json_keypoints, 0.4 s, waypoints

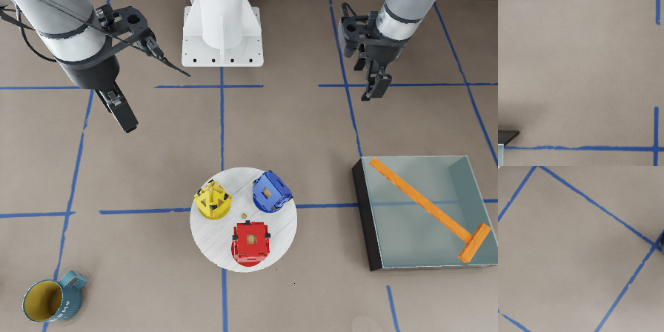R 496 -191 303, 0 0 -100, 83 55 0, 88. L 362 336 204, 0 0 -100, -100 1 0, 88. Camera 846 8 819, -41 7 -91, 5 100 5
{"right": {"points": [496.3, -191.3, 422.8, 451.2, -220.9, 302.8, 540.9, -161.1, 302.8]}, "left": {"points": [361.8, 336.1, 324.3, 308.0, 336.4, 204.3, 415.6, 335.5, 204.3]}}

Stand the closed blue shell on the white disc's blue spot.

{"right": {"points": [493.9, -199.1, 424.1, 448.4, -228.3, 304.2, 539.0, -169.8, 304.1]}, "left": {"points": [361.4, 336.4, 323.4, 307.4, 337.1, 203.5, 415.2, 335.4, 203.4]}}
